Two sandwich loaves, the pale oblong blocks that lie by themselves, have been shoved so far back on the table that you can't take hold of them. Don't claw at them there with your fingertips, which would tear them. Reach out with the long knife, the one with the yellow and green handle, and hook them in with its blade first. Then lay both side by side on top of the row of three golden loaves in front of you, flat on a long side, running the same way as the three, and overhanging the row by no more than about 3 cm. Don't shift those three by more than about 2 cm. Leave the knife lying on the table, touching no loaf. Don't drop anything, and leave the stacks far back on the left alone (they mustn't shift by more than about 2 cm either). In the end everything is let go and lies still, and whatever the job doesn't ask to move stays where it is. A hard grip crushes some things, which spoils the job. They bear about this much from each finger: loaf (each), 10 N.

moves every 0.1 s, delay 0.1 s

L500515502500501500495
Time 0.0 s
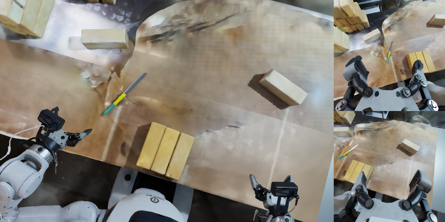C586 R588716211502557582600501497120e603731102 L422713257540558571587501451120e350720166

L500530504499502500495
L498524502
L499523502499501501491
L500530504500502501492
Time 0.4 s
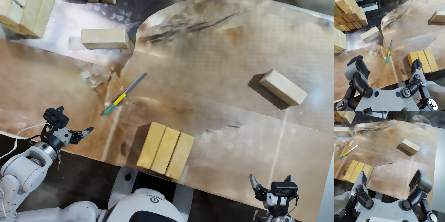C586 R588716211502557582600501497120e603731102 L422722259541558570586501448113e350720161

L499539504498502501495
L499524502
L499524502499501500492
L499531504500502500492
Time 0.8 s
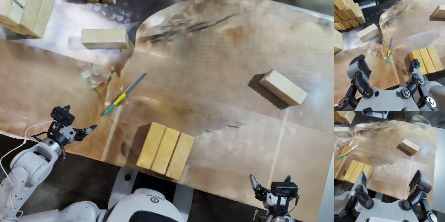C586 R588716211502557582600501497120e603731102 L422733261543559569584501446105e350719156

L499540503498502501495
L499526501
L499525501498502500492
L499531504499502500492
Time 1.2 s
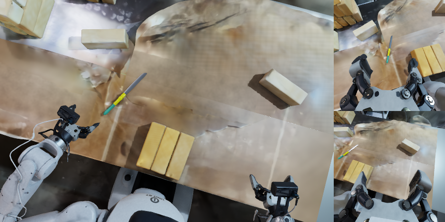C586 R588716211502557582600501497120e603731102 L422745262544559567583502444098e351718154

L499539504498502500495
L500525501
L500526501498501501492
L500531504499502501492
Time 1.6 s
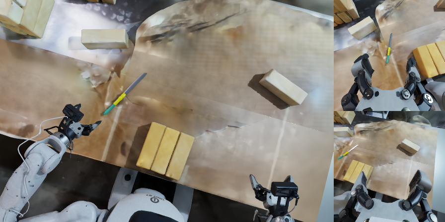C586 R588716211502557582600501497120e603731102 L421756264545560566582502443090e351718155

L501539503498503500495
L500525501
L500526501498502500492
L500531504499503500492
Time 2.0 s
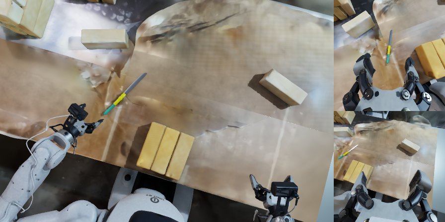C586 R588716211502557582600501497120e603731102 L421768265547561564580502440082e351717158

L500539504497502500495
L500525502
L500525502499501500492
L499531505500502500492
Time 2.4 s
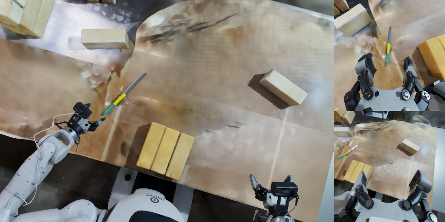C586 R588716211502557582600501497120e603731102 L421779267549562562578501438075e350718163

L499540503497502500495
L500525501
L500525502499502500492
L500531505500502501492
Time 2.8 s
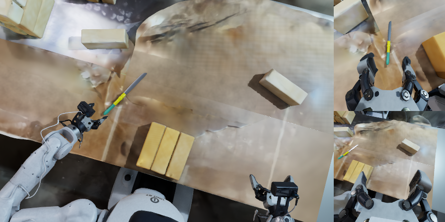C586 R588716211502557582600501497120e603731102 L421791269550562560576501435067e350720169

L499537502498502501495
L499525502
L499521502498501500492
L500519502499501500492
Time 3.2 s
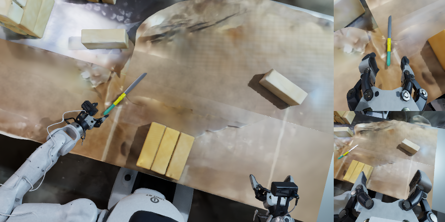C586 R588716211502557582600501497120e603731102 L421802270551564558575500434060e350723174

L500519501499501500495
L500516501
L500512501
L500510501
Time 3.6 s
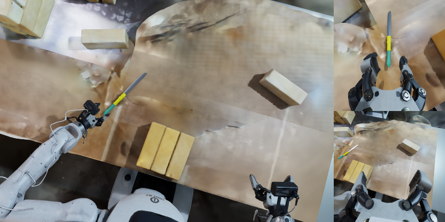C586 R588716211502557582600501497120e603731102 L421808270551564557574500433055e350725178

L499508501500501500500
L499508500
L500507500
L501507500
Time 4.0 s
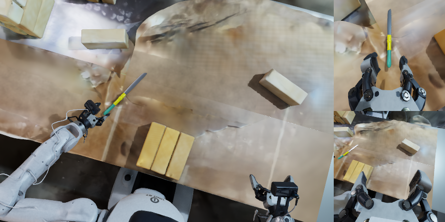C586 R588716211502557582600501497120e603731102 L421811271552564557574500432055e351726179

L500507501
L499505500
L499503500
hold
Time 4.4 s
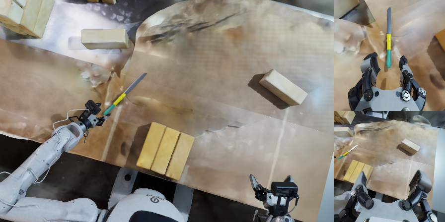C586 R588716211502557582600501497120e603731102 L421812271552564557574500432055e351728181

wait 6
L503514503
L505526505499501501500
L504522502
L503517503
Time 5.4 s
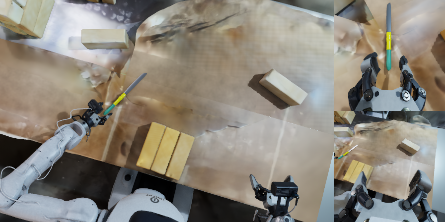C586 R588716211502557582600501497120e603731102 L422819272552565555573500432055e352731185

L503517504
L503518502
L501514502
L501511502
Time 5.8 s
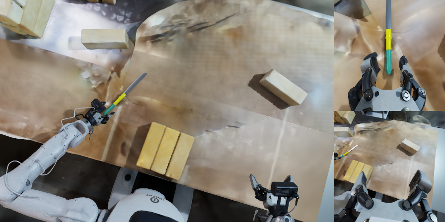C586 R588716211502557582600501497120e603731102 L423825274552565556573500432055e353734188

L501509502
L501507501
L501506501
L501506501
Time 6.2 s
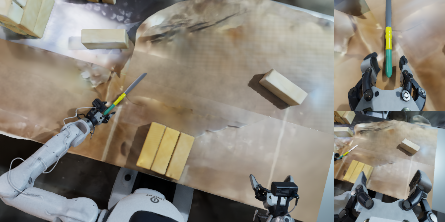C586 R588716211502557582600501497120e603731102 L424829274552565556573500432055e354736190

L501506501
L501506501
L501503500
hold
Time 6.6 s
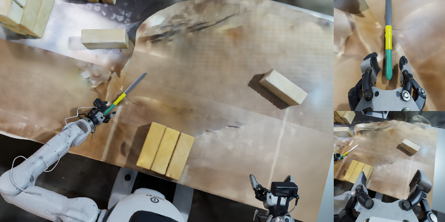C586 R588716211502557582600501497120e603731102 L424831275552565555573500432055e354737191

hold
hold
hold
L500500500500500500460
L500500500500500500460
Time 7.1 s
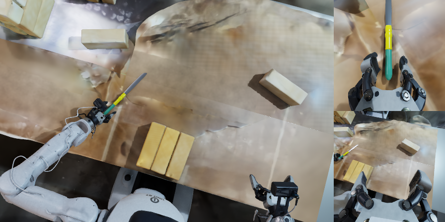C586 R588716211502557582600501497120e603731102 L424831275552565556573500432042e354737191

L500500500500500500460
L500500500500500500478
L500500500500500500483
L500500500500500500483
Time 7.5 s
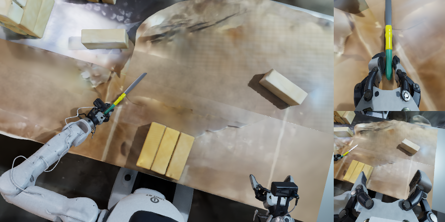C586 R588716211502557582600501497120e603731102 L424831275552565556573500432018e354736191

L500500500500500500483
L498486501
L497471502
L496453507
L497444508
L493441511
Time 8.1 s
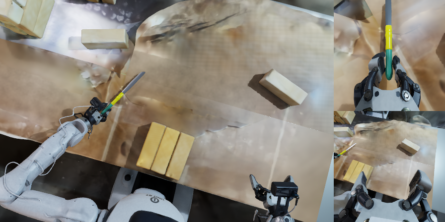C586 R588716211502557582600501497120e603731102 L422816275551566555573499432018e352731185

L490442512502499499490
L480450520502496500490
L473457526502495500490
L469473528502494500490
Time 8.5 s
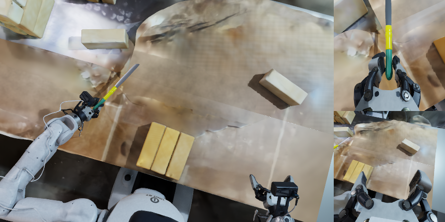C586 R588716211502557582600501497120e603731102 L415797281550566557576499435018e351727180

L469485528502494500490
L471492525501494500490
L473494525501494499490
L473496525501495499490
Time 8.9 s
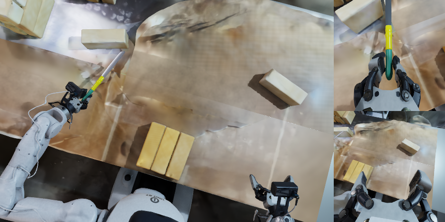C586 R588716211502557582600501497120e603731102 L403794291544565562581500442018e351727181

L472498525501495500490
L483497515501496500490
L483497515501496499490
L477498521501495499490
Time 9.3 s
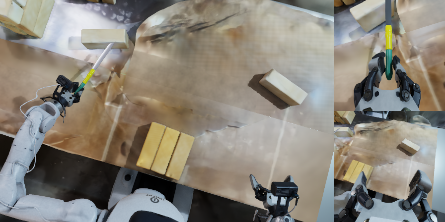C586 R588716211502557582600501497120e603731102 L394794298541564565585500447018e352729184

L471498526501494500490
L484497515500497500490
L484497516501497499490
L478497521501495499490
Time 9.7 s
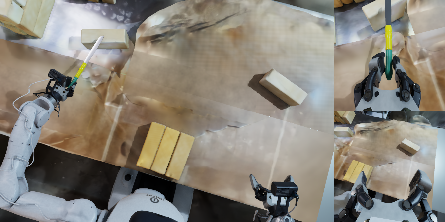C586 R588716211502557582600501497120e603731102 L385795306537564567588500452018e353731188

L472497525501493499490
L484496516501497499490
L484497516501497499490
L477497521501495500490
